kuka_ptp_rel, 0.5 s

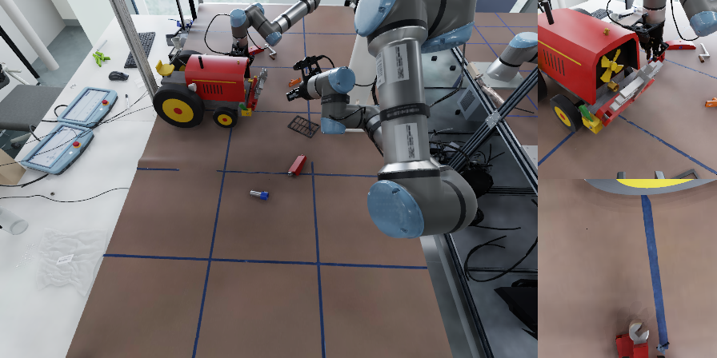R joints 45 -56 83 -89 115 -31, 573 -292 60, 1 -12 -99, 99 -14 2, 26. L joints -20 -77 -135 -148 -84 -24, 316 235 308, 42 -61 -67, -82 -57 0, 28. Camera 375 1114 1009, 2 -56 -83, -100 -3 0

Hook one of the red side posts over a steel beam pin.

R: PTP_REL {A1 -0.58, A2 -0.06, A3 -2.09, A4 2.38, A5 -0.28, A6 0.56}
R: GRIP(25.8)
L: PTP_REL {A1 -0.01, A2 0.00, A3 0.00, A4 -0.07, A5 0.00, A6 0.00}
L: GRIP(28.0)
